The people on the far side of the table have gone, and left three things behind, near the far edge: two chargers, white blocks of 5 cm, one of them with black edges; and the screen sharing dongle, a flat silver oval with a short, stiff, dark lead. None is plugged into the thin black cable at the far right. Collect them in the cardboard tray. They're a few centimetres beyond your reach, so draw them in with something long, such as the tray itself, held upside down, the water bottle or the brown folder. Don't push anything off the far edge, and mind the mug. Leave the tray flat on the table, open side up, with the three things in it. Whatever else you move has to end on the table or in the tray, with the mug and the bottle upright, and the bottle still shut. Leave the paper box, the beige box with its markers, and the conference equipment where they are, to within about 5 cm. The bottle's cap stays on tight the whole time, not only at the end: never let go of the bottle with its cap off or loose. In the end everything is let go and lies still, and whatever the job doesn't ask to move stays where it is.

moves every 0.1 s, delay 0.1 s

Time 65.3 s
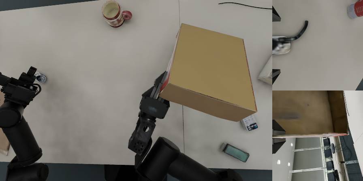C598 R511615261539504592409488539007e558617159 L345669263449579533554500584084e380631162

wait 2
R500501500499500501494e501500500
R500499503498498503494e502498500
R500495508498496507494e505495501
R500491511497494510494e507493503
R498487513497492512494e509491504
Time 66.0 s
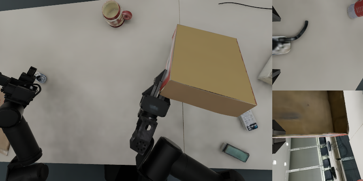C598 R510616262535511593408483536007e559616159 L345669263449579533554500584084e380631162

R495481513497491514494e510489505
R493476512497490516494e510488505
R490470510498489516494e511487504
R488467507499488516494e511487504
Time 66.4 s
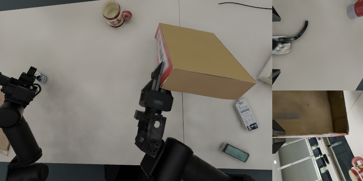C598 R507610267517524596409466525007e563612161 L345669263449579533554500584084e380631162

R486466504500488516494e511487503
R486465501501489515494e510487502
R486466499501490514494e509488502
R488470497501491511494e507490502
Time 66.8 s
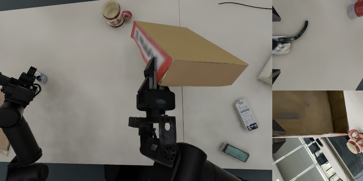C598 R501598268495528596416446511007e567607162 L345669263449579533554500584084e380631162

R491476497501493508494e506493501
R494484498501496505494e503495500
R497492499e502498500
R499496499
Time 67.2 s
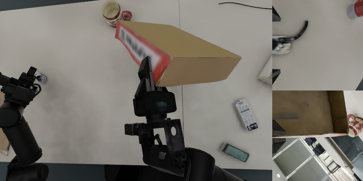C598 R498591267485527595422438505007e569604162 L345669263449579533554500584084e380631162

R499498499
R499498500
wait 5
R499500499500499501494e500500499
R497502499499498504494e500501498
R494507497497498507494e498504496
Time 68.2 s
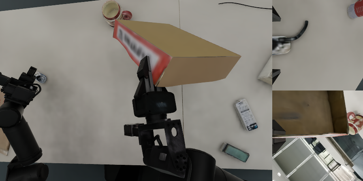C598 R497590267483526595423437503007e569604162 L345669263449579533554500584084e380631162

R490509496495497511494e496507495
R486511495493496516494e495510493
R486511494493495520494e494511491
R486512494492496522494e493513488
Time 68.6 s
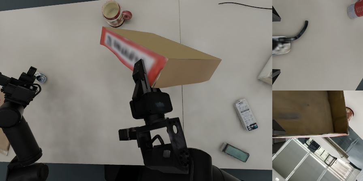C598 R493593265473529592436424505007e567607160 L345669263449579533554500584084e380631162

R489513494490497525494e492514487
R490512494490498528494e491515485
R495512495489500530494e490515482
R498514496488502531494e489515480
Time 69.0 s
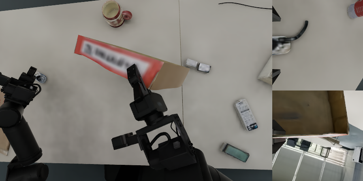C598 R488597262457529586468407515007e564612155 L345669263449579533554500584084e380631162

R504515497488504532494e488515478
R509519497487506533494e488514475
R515524498485509533494e487513474
R519529498484511532494e486512473
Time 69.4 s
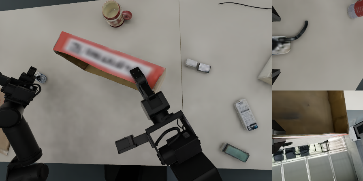C598 R490604261450522584521409536007e559618145 L345669263449579533554500584084e380631162

R522534497484513531494e486511472
R525540494483515530494e486509470
R526546490481516529494e485507470
R526550486481516527494e485506470
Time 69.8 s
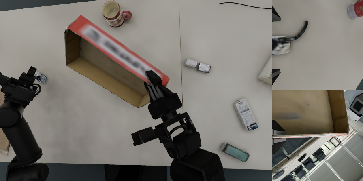C598 R498616260456523587559434547007e555622136 L345669263449579533554500584084e380631162

R524552482481516524494e485504470
R522555477480516522494e486502471
R519554473480515520494e487500472
R516553470480515518494e487499473
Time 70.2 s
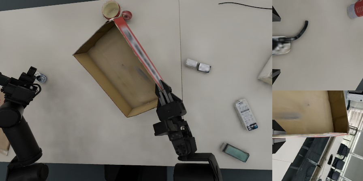C598 R507636253467535588586473544007e550623124 L345669263449579533554500584084e380631162

R512549468481514516494e487498475
R508544466482512514494e488497476
R506539466484510512494e489496478
R504533469486509510494e491496480
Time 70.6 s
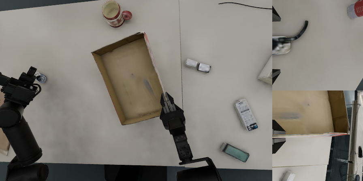C598 R512655240473552581595502530007e545623115 L345669263449579533554500584084e380631162

R502528472488507508494e492496484
R501522477491505507494e493496487
R500516482493504505494e495497490
R500510489495503503494e497498494
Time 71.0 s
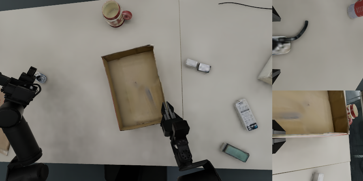C598 R513665230474561575597516520007e543622109 L345669263449579533554500584084e380631162

R500504495e499499497
hold
hold
hold
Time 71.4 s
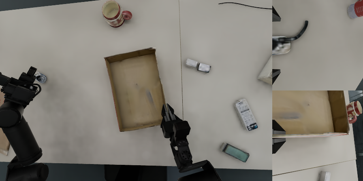C598 R513666228475563573597518518007e542621108 L345669263449579533554500584084e380631162

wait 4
R500505500
R500510499
R499514498
R499514499
R499512499
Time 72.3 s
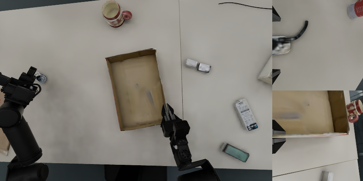C598 R513670228475563574597519517007e542621107 L345669263449579533554500584084e380631162

R499511499
R499509500
R499509500
R499504500500500499534
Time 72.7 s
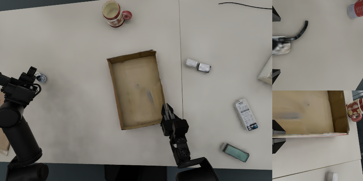C598 R513674228475563573597519517007e542621107 L345669263449579533554500584084e380631162

R499501501500500499534
R499500501500500500528
R499500501500500500510
hold
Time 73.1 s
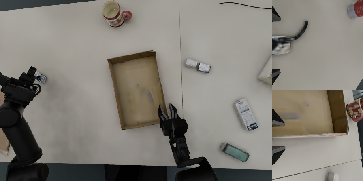C598 R513675228475563574597518517039e541622108 L345669263449579533554500584084e380631162

hold
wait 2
R501495502500500500508
R502489503500500500508
R503484506500500500513
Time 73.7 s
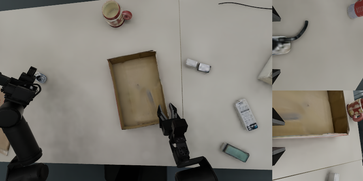C598 R513674228475564573597518517044e541622108 L345669263449579533554500584084e380631162

R503484506500500500509
R503484507501500500514
R503484506501500500510
R503484506501500499514
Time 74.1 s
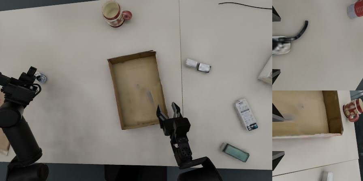C598 R513668230475564573597519517061e542623110 L345669263449579533554500584084e380631162

R503484507501500499509
R502485508501500500513
R502485509501500500510
R502486510501500500514e506503512
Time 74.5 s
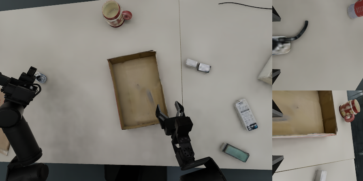C598 R514663232475564573597518517073e542624113 L345669263449579533554500584084e380631162

R502487511501500500510e505503513
R503492507500500499506
R501496503
R500498501
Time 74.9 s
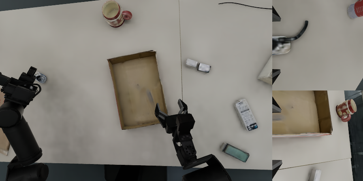C598 R515660235476564573597518517085e543625116 L345669263449579533554500584084e380631162

hold
hold
R500499503501500501500e501500501
R501499509502499501500e501502505
R503501518503498500500e501504512
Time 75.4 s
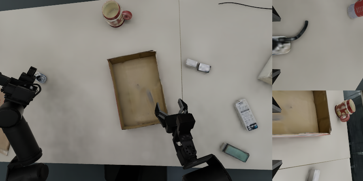C598 R515659236475563574597518517085e543625118 L345669263449579533554500584084e380631162

R505502528505497500500e502505519
R506501536507495500500e502506524
R506501541508493498500e502506530
R505500545508491497500e503506535
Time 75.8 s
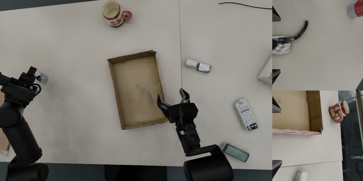C598 R516660248471557577596516524085e544627125 L345669263449579533554500584084e380631162

R504500547508489496500e503504539
R504499548508487494500e503502542
R501500547507484491500e503499545
R500501544506482489500e504496547
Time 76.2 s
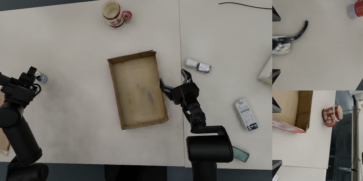C598 R517660267461551577590506542085e544628141 L345669263449579533554500584084e380631162

R500502539504480487500e504493547
R503505533501479485500e504489548
R505507528498478484500e503486547
R510509521495478482500e503483546
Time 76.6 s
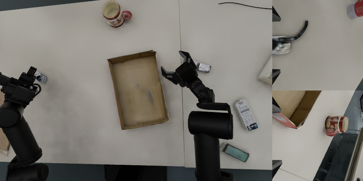C598 R517662281449556565573487567085e545625159 L345669263449579533554500584084e380631162

R515510514492479481500e503480543
R521510507490480481500e504478540
R527509500488482481500e503477536
R532507495486484481500e503477532
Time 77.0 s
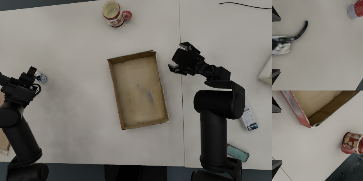C598 R523667284451577541544481588085e545618176 L345669263449579533554500584084e380631162

R534504491485486483500e503477529
R535500489485489485500e502478525
R533498488486492487500e502480520
R528496489489494489500e502484515
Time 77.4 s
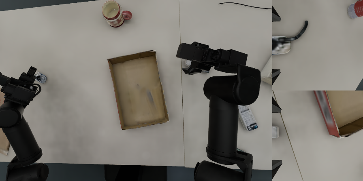C598 R538669280468594513521494598085e546609187 L345669263449579533554500584084e380631162

R522496491491495492500e502488510
R513498494495497495500e501493506
R506499498e501497502
R502500498
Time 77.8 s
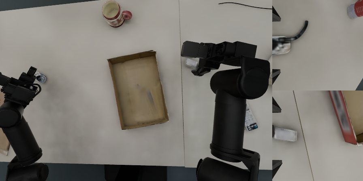C598 R544668278476597504516499599085e546605191 L345669263449579533554500584084e380631162

R501501498
R501501498
R501501498
R501501498
R501501499
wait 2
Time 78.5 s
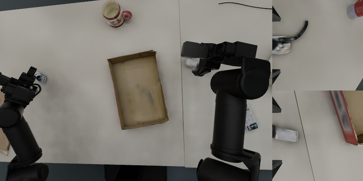C598 R544668278476597504516500599085e546605190 L345669263449579533554500584084e380631162

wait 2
R498505500500504500493
R497510500500508500493
R495514499500509500488
R495514499500509501491
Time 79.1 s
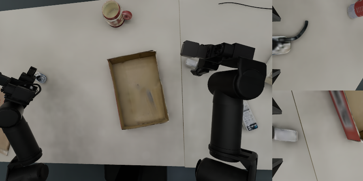C598 R544670278477597506523500597079e545606190 L345669263449579533554500584084e380631162

R495513500500506501487
R496513500500502500491
R497514500500500500487
R497514500500500500491
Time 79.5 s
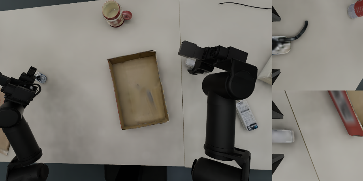C598 R543675277476597507530500596064e543608189 L345669263449579533554500584084e380631162

R497511501500500500494
R497509502
R498508502
R498507502
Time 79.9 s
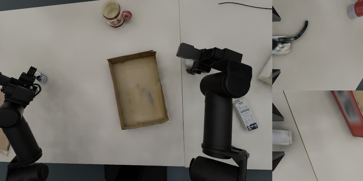C598 R542680277476597507530500596058e542608190 L345669263449579533554500584084e380631162

R498504502500500500460
R499501502500500500460
R499499502501500500460
R499499501501500500472
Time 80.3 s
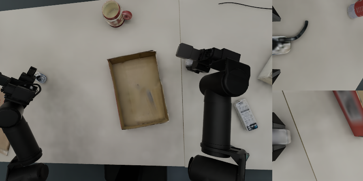C598 R542682277476597507529501596029e541608191 L345669263449579533554500584084e380631162

R499499501500500500472
R501500501500500500472
R500494501
R499488501
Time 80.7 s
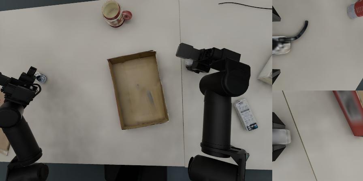C598 R542681278476597507529500596030e541608191 L345669263449579533554500584084e380631162

R500486500
R501486499
R501486499
R501487500
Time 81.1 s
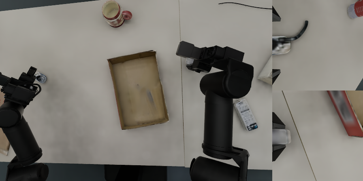C598 R541676278476597507529500596030e542608190 L345669263449579533554500584084e380631162

R500487500
R500486499
R500486499
R499487499
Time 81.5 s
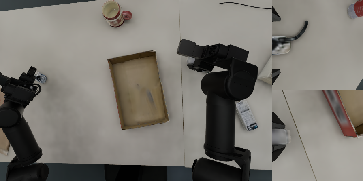C598 R541670278476597507529500596030e544608189 L345669263449579533554500584084e380631162

R497487499e508496498
R496487499e509496498
R496487500
R493487500
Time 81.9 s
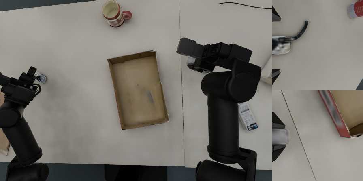C598 R540665277476597507530500596030e546608188 L345669263449579533554500584084e380631162

R492488500
R492489499
R495494499
R498499499e504497499
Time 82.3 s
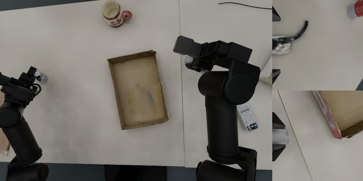C598 R537660277476597507529500596030e547608188 L345669263449579533554500584084e380631162

Re504497499
hold
R500498501
hold
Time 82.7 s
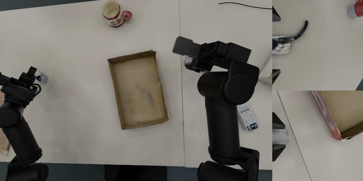C598 R537661277476597507529500596030e548607188 L345669263449579533554500584084e380631162

hold
hold
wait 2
R492499502e498500502
R469497507501496501490e494498506
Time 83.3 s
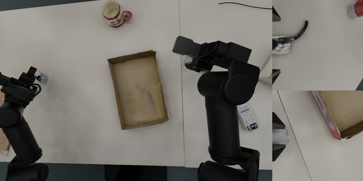C598 R536660277477597507530500596030e547607188 L345669263449579533554500584084e380631162

R438494511503491502490e488497512
R414493509503487502490e483496516
R401495500502485501490e479494519
R400497490501485499490e478492520
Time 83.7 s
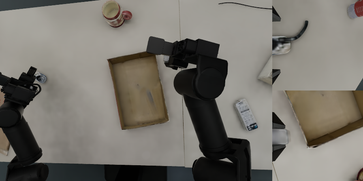C598 R505658279472596506516498599030e541605193 L345669263449579533554500584084e380631162

R408501480499485498490e479491519
R424504474498486497490e482491516
R446506475499489497490e486492512
R469505483500493497490e492495507
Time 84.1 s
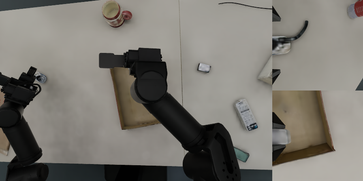C598 R477659270474596500499500600030e535602199 L345669263449579533554500584084e380631162

R489502493500497498490e496498503
R497500499
hold
hold
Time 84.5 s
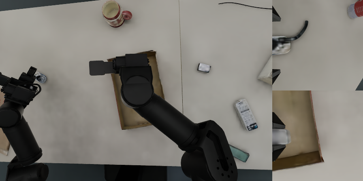C598 R472660267476597499495500600030e533601200 L345669263449579533554500584084e380631162

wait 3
R500506500
R500511500
R500515499
R500516499
R500516498
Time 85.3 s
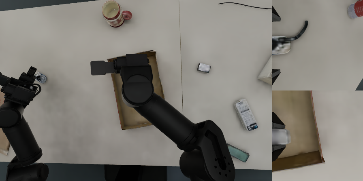C598 R472663267476597499495500600030e532602200 L345669263449579533554500584084e380631162

R500516498
R499516498
R499516498
R500517498
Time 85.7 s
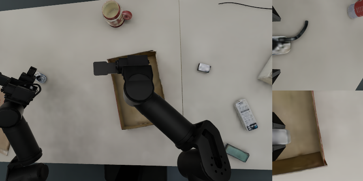C598 R471669267476597499495499600030e531604199 L345669263449579533554500584084e380631162

R500517498
R500517497
R499516497
R500515497
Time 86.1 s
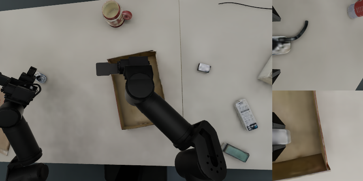C598 R471675267476597499495499600030e529606198 L345669263449579533554500584084e380631162

R500513498
R500511498
R499510498
R499507498499500500518
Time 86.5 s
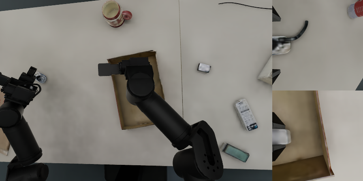C598 R471679267476597499495500600030e528607198 L345669263449579533554500584084e380631162

R500504498499500500518
R500502498500500500516
R500502498500500500505
R500502498
